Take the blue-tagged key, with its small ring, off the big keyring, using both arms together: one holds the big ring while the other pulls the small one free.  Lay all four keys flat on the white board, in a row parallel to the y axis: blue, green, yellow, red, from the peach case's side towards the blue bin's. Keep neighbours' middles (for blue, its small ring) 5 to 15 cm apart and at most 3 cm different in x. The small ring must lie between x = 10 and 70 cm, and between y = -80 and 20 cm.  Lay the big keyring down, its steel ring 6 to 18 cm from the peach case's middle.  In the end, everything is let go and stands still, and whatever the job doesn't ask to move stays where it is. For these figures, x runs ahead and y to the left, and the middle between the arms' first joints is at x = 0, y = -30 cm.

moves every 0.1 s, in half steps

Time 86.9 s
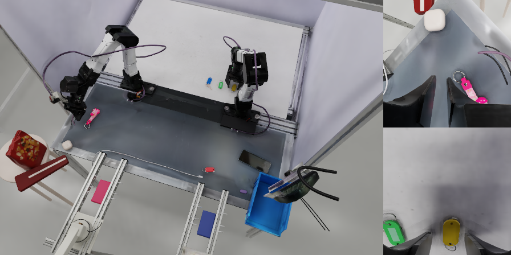C564 R559836480502600507596500471044 L352809414450567445451531582015

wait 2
R499486498
R497474497
R484452495
R472432497
R454424500504496501500
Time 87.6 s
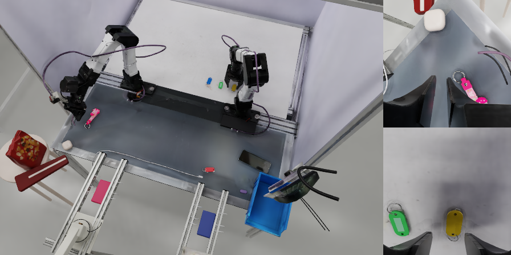C564 R556832479502600507597500474044 L352809414450567445451531582015

R446426495504494501500
R440444478502490499500
R438452470501490497500
R436464466501488497500
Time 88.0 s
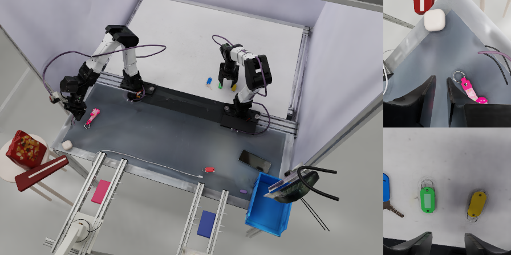C564 R546826476500600507599501485044 L352809414450567445451531582015

R437470468504488499500
R439476467506486498500
R440478465508486499500
R443480462510484499500
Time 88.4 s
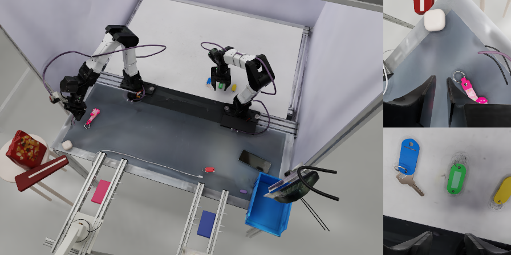C564 R536825469499600507600501499044 L352809414450567445451531582015

R446480459510484499500
R452482455510484499500
R457484451508482499500
R460484448508482499500
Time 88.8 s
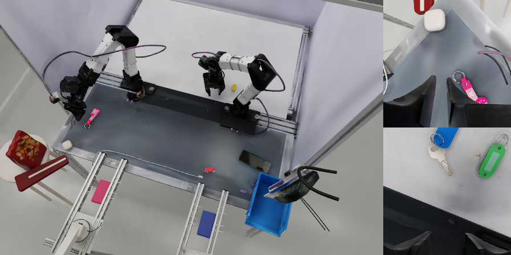C564 R528824460498600509599501515044 L352809414450567445451531582015

R463486445509480501500
R468486441509478501500
R472486440509478501500
R479488437509478501500
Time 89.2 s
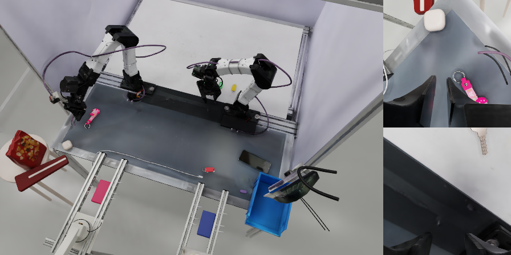C564 R522824450495599510595502532044 L352809414450567445451531582015

R486490437508478499500
R490490436509476501500
R495490434509476501500
R500490435509476501500
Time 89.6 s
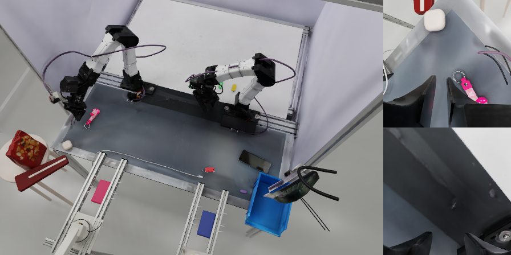C564 R519823438492599510587502550044 L352809414450567445451531582015

R503492434509476501500
R506492435509476501500
R504492436509474503500
R504492436509474503500
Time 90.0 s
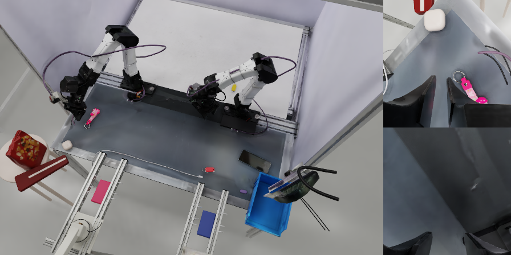C564 R520823425490599510575501566044 L352809414450567445451531582015

R500492437509474503500
R496492436508476506500
R489490434509476508500
R481484430506476511500
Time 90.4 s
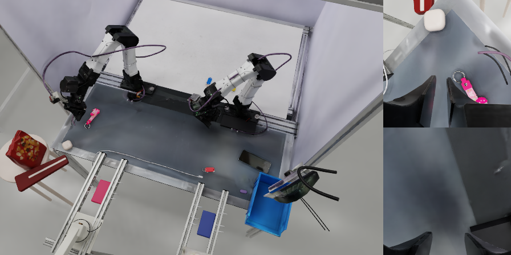C564 R523825414490599510561498579044 L352809414450567445451531582015

R478482427504474511500
R478482427504476511500
R478484425502474514500
R476484421502474514500
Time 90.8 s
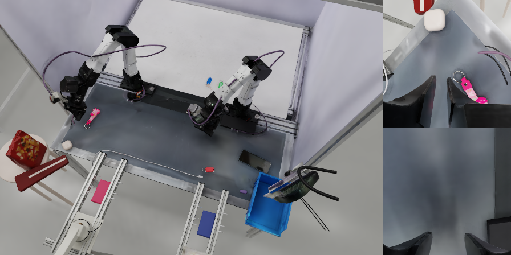C564 R523824403487599510546497589044 L352809414450567445451531582015

R476484421502474514500
R476484420501476515500
R475484418501476515500
R477484417501476515500
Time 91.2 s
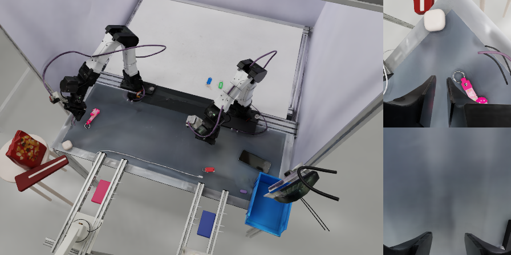C564 R523825391484598508531497595044 L352809414450567445451531582015

R476484415498476513500
R477484417498476513500
R480484418498474513500
R481484416500474513500
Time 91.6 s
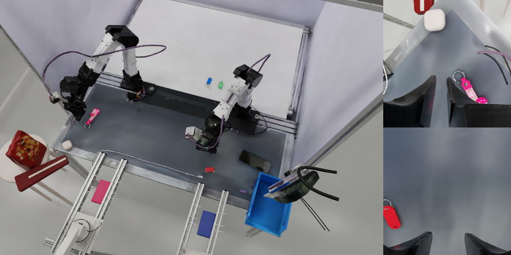C564 R522825379482598505518498598044 L352809414450568445451531582015

R482484413500474513500
R481488416500476513500
R481492418499476511500
R484498425499480511500
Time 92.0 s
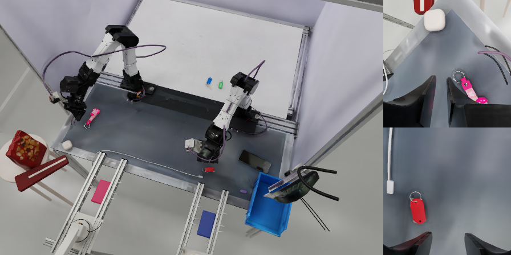C564 R521826367480598503506498600044 L352809414450567445451531582015

R484502432497484511500
R485502442497488511500
R484496459497492511500
R482494464497496511500
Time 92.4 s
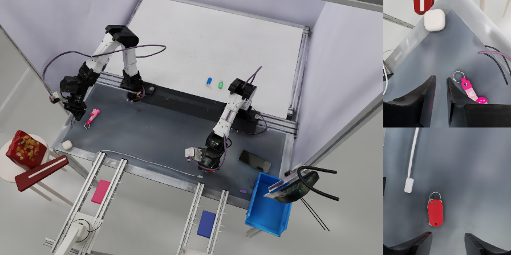C564 R522828361480598502500498600044 L352809414450567445451531582015

R483496468497498511500
R483498468497498509500
R485500467497498509500
R484496471497500509500
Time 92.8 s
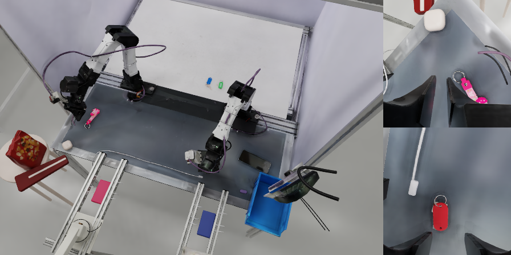C564 R521831359480598502498497600044 L352809414450568445451531582015

R484496471495500510500
R485498473495500510500
R486500475495500510500
R487498479497502509500
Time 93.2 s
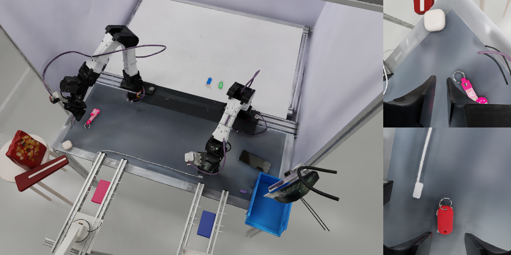C564 R521832357479598501498498600044 L352809414450568445451531582015

R488496483499502509500
R489492487499502509500
R489490487499502509500
R487488487499502509500
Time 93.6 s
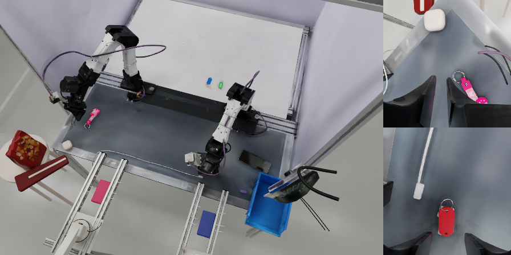C564 R521833357479598501498498600044 L352809414450568445451531582015

R487488487499502509500
R489488487498502507500
R492490490497502505500
R495496497
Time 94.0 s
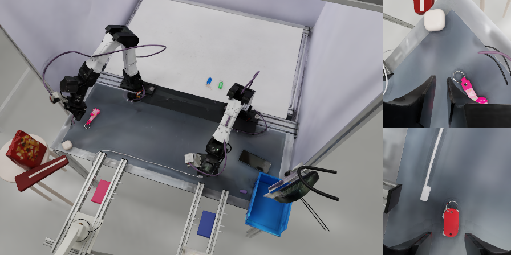C564 R520831355475597500498499600044 L352809414450568445451531582015

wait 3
R493504504
R487508506
R480512509500502500500
R477518512
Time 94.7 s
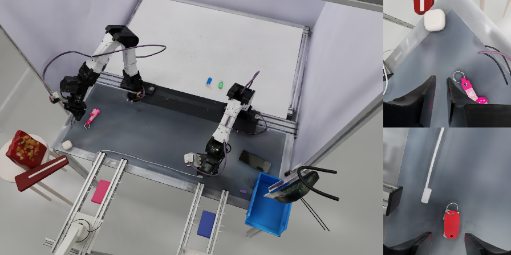C564 R519832355475597500499500600044 L352809414450568445451531582015

R480528511
R487534511
R496538512
R501540516
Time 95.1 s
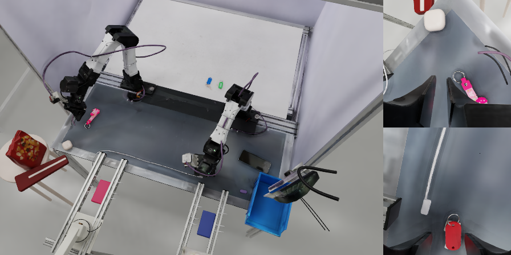C564 R516835355474597499501501600044 L352809414450568445451531582015

R504532518
R502522514
R501516515
R501514515
R501514515
R502514514
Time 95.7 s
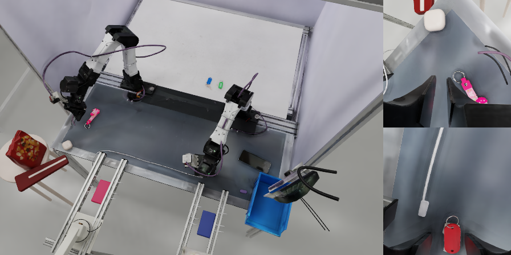C564 R516836355474597500501501600044 L352809414450568445451531582015

R501514515503496497460
R502514514503496497460
R501514515503498497468
R502514514503498497477
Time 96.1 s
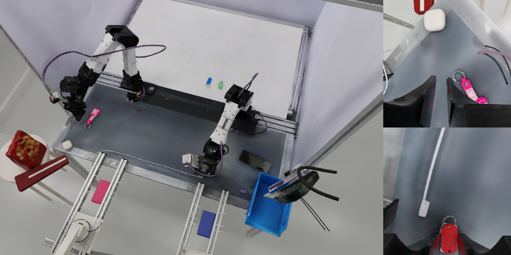C564 R516836355474597499500501600023 L352809414450568445451531582015

R502514514503498497477
R502514514503498497477
R502500514
R502486514
